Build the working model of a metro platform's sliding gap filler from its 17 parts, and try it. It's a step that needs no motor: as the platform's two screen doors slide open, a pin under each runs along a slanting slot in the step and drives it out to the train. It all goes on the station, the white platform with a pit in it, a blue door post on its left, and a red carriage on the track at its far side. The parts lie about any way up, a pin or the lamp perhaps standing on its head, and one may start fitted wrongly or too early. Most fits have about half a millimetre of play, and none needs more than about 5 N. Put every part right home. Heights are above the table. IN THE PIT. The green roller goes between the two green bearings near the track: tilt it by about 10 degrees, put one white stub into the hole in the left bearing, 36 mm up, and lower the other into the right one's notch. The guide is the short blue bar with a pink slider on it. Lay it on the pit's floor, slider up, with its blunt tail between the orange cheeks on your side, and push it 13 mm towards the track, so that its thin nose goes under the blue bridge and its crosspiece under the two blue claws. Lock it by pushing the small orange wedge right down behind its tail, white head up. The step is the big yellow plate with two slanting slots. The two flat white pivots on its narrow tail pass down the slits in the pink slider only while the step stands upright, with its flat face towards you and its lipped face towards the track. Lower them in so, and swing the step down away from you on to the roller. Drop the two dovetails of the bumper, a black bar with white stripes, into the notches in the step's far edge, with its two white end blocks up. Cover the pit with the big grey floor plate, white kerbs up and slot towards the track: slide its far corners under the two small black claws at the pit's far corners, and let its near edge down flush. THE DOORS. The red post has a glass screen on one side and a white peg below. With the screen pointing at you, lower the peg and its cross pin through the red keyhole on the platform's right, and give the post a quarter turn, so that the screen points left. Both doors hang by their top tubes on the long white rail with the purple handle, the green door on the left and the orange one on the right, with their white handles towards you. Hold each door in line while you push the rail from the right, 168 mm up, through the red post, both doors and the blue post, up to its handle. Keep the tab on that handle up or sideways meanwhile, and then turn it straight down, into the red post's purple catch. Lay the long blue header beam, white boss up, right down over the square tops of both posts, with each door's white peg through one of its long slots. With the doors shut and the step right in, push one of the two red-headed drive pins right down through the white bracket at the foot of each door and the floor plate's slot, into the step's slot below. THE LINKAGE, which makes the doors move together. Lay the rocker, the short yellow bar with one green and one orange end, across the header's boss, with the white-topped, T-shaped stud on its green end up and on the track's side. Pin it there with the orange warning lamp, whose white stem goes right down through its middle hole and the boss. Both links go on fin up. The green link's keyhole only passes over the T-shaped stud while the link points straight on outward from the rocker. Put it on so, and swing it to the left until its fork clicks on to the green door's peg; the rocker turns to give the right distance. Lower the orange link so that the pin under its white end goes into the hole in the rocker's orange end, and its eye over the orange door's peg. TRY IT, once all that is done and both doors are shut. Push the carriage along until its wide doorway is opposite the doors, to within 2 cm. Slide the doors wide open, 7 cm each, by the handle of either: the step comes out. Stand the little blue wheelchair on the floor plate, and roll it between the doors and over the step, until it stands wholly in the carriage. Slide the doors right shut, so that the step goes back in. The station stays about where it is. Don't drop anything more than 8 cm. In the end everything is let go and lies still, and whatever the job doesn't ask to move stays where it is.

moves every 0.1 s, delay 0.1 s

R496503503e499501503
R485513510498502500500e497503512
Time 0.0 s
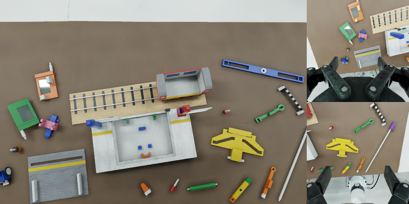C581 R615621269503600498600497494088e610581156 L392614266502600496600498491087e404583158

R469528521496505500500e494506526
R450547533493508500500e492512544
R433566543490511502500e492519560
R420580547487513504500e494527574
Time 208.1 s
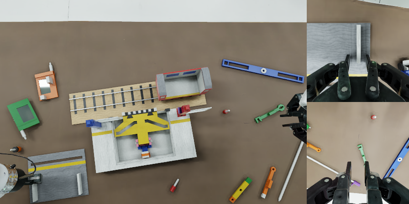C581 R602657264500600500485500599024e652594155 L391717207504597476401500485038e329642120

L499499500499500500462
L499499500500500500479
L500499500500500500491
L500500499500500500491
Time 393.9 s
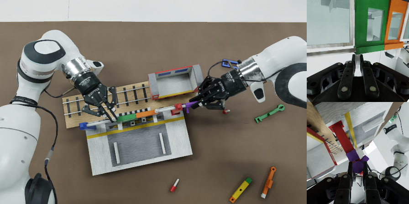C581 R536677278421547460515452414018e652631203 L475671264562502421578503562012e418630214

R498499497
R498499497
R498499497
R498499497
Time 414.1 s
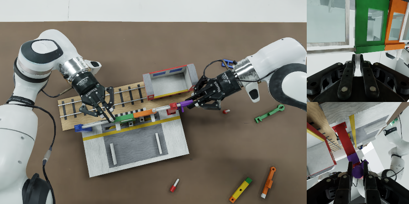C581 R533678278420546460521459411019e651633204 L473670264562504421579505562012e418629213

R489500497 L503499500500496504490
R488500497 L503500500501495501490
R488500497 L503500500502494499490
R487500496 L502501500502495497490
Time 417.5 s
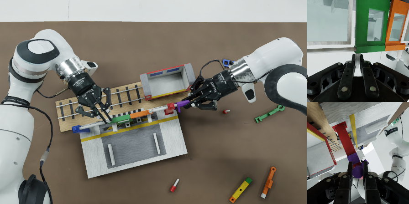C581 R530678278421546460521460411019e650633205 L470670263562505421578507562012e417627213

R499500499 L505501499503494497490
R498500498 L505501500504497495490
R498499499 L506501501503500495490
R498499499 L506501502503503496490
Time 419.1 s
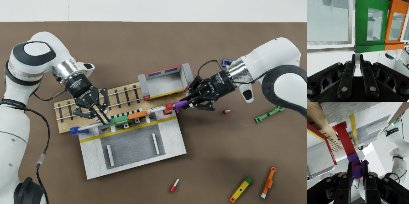C581 R529678278421547460521460411019e649632206 L468670262563505423577505564012e416625211

R493499497 L511501504
R493499497 L511501504
R493499497 L511501504
R493499497 L511501504
R493499497 L511501504
R493499497 L511501504
R493499497 L511501504
R493499497 L511501504
R493499497 L511501504
R493499497 L511501504
R493499497 L511501504
R493499497 L511501504
R493499497 L511501504
R497500499 L506500502501500500490
R500500500500500500490 L501498500500500500490
L501498500500500500522
L501498500500500500522
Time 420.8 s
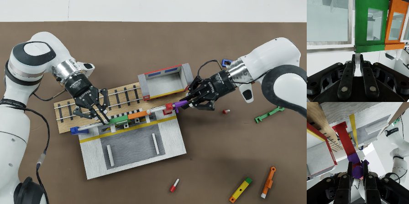C581 R529678278421547460521460411019e648632206 L468670262563504423577505563012e416624211

L501499500500500500522
L504515506503497503512
R504499501 L510539513505494505500
R505499501 L512549513503494505500
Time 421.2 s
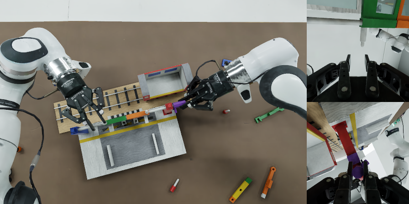C581 R527679278421547460521460411019e648632206 L466657259560500420580503560033e415622210

R505499501 L511549511503495505500
R505499501 L509539509503497504500
R505499501 L506525508504498503500
R505499501 L503510506505498502500
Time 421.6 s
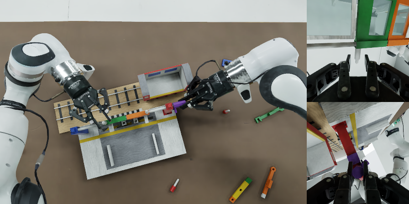C581 R528679278421547461521460411019e648632206 L469670261563500422578506563033e416625211

R505498501 L500500505504499502500
R504498500 L498495503503500502500
R503498500 L498494502
R501498499 L499495501
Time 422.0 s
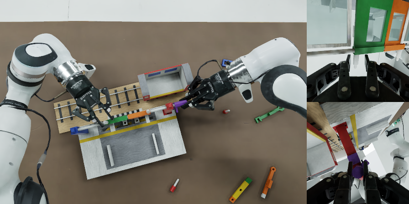C581 R529679278421548461521460411019e648632206 L469671262564503423577505564033e416625212

L500497500
R499498499
R498498499
R498498499
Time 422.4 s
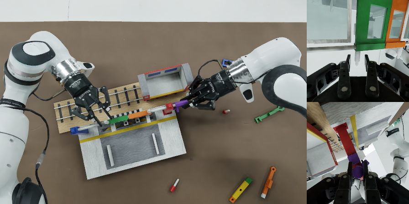C581 R529679278421548461520460411019e649632206 L469669262563505423577505563033e416625211

R498498499
R498498499
R498499499
R498499499
R498499499
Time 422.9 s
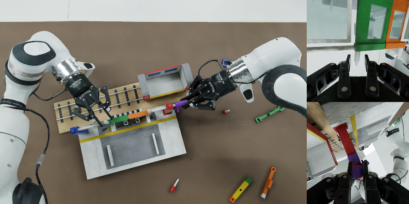C581 R529679278421548461520460411019e649632206 L469669262563505423577505563033e416625211

R498499499
R497499499499499500490
R496499499497500499490
R495499499496500499490
R494500499495500498490
R494500499495500498490
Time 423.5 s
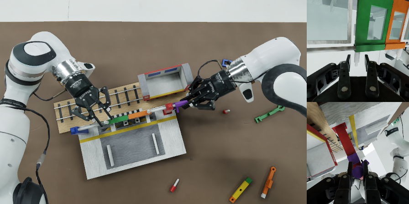C581 R529679278422547460520458411019e648632206 L469670262563505423577506563033e416625211

R494500499495500498490
R494500499495500498490
R494500499496500498490
R494500499496500498490
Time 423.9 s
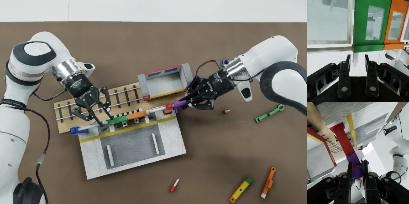C581 R528679278422546458520455413019e646632207 L469670262563505423577506563033e416625211

R494500499496500498490
R495500499496500499490
R496500499497500499490
R496500500
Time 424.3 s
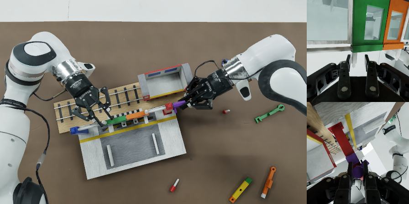C581 R527679277423546456520453414019e645632207 L469670262563504423577506563033e416625211

R497500500
R497500500
R497500500
R497500500
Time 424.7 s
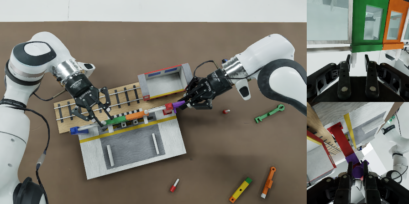C581 R527679277423546456520451415019e645632208 L469670262563504423577506563033e416625211

hold
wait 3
R499500501506500502490
R499501501512500503490
R498501501518500505490
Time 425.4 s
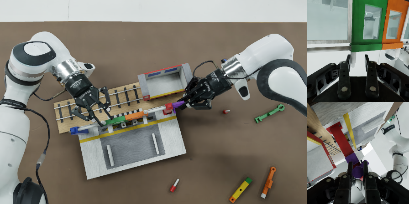C581 R527679277423546456520451415019e645632208 L469670262563504423577506563033e416625211

R498501500523500505490
R498501500526501506490
R499501500527501506490
R499501500527501506490
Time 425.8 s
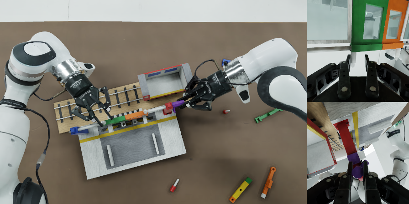C581 R526679278421549463522467408019e648631206 L469670262563504423577506563033e416625211

R499501500527501506490
R499501500527501506490
R499501500528501506490
R499501500528501506490
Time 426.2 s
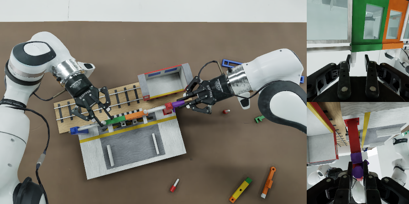C581 R526679278418551475524491403019e654630201 L469670262563504423577506563033e416625211

R499501500528501506490
R498501500527501507490
R498501500527500507490
R498501500527500508490
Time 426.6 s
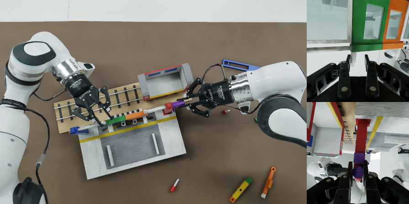C581 R526679279415552487523514404019e658630198 L469670262563504423577506563033e416625211

R498500500528500508490
R498500500528499509490
R498500500528499510490
R498500499527499510490
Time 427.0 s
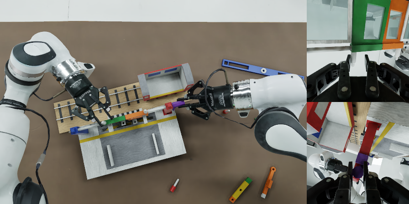C581 R526679280413550498522535409019e662631195 L469670262563504423577506563033e416625211

R498500499526499510490
R498500499524499509490
R498500498521499508490
R498500498519499508490
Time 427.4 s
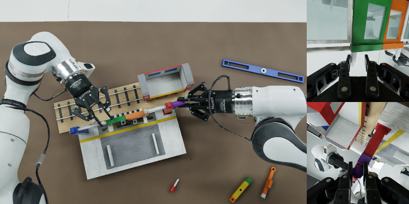C581 R526679280411545507520553417019e665636194 L469670262563504423577506563033e416625211

R498500498519499507490
R498500498518499507490
R498500498518499507490
R499500498514499506490
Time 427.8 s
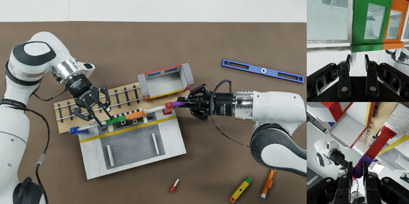C581 R526678280409540512518563424019e667639193 L469670262563504423577506563033e416625211

R499501498511499505490
R499501497508499504490
R499501497508499504490
R499501497507499504490
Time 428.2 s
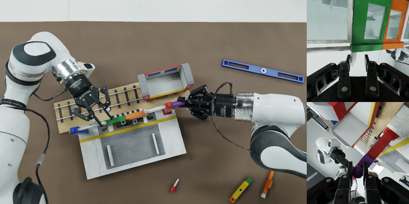C581 R526678280409539513517566426019e668641193 L469670262563504423577506563033e416625211

R499501497507499504490
R499501497507499504490
R499501497507499504490
R499501497507499504490
R499501497507499504490
R499501497507499504490
R499501497507499504490
R499501497507499504490
R499500499503500502490 L499501499502498499500
R500500501500500500490 L498502499503497498500
L497502498504496498500
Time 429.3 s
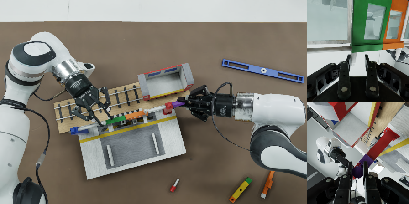C581 R526678280409539513517566427019e668641193 L469670262564504423577504564033e416625211

L496500498505495498500
L495499497505494499500
L495499496506494499500
L495499495505494499500
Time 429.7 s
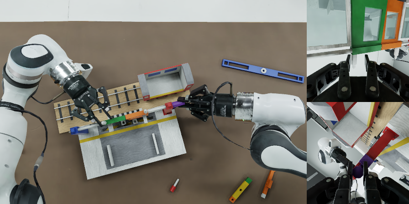C581 R526678280409539513517565426019e668641193 L468671262567504426574499567033e416623210

L496500494505495500500
L497500494504497501500
L498500494503498501500
L499500495502500502500
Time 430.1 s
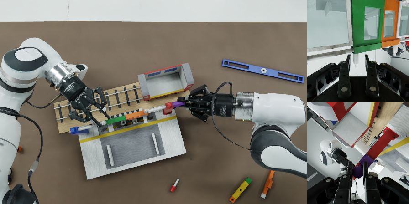C581 R526678280409539513518565426019e668641193 L467671262571505430571495571033e415619208

L500501495502500502500
L500502496502500503500
L500501496502500502500
L500500497
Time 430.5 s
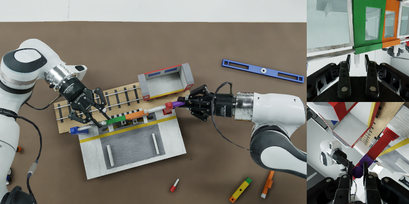C581 R526678280409539513518566427019e668641193 L467671262571506430570495571033e415618207

hold
hold
hold
hold
